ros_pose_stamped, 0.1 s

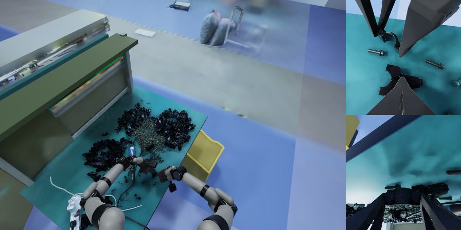R 462 42 36, 41 30 -86, -57 82 2, 46. L 463 106 30, -17 -65 -74, -97 25 0, 0. Camera -50 -31 1209, 66 4 -75, 9 -100 3
right_pose: {position: {x: 0.4621, y: 0.0419, z: 0.0355}, orientation: {x: -0.289, y: 0.921, z: 0.087, w: 0.248}}
right_gripper: {position: 0.0456}
left_pose: {position: {x: 0.4629, y: 0.1062, z: 0.0302}, orientation: {x: 0.570, y: -0.737, z: 0.221, w: 0.288}}
left_gripper: {position: 0.0000}

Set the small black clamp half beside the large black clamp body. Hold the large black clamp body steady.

right_pose: {position: {x: 0.4505, y: 0.0504, z: 0.0359}, orientation: {x: -0.365, y: 0.894, z: 0.102, w: 0.238}}
right_gripper: {position: 0.0403}
left_pose: {position: {x: 0.4626, y: 0.1055, z: 0.0260}, orientation: {x: 0.576, y: -0.733, z: 0.221, w: 0.286}}
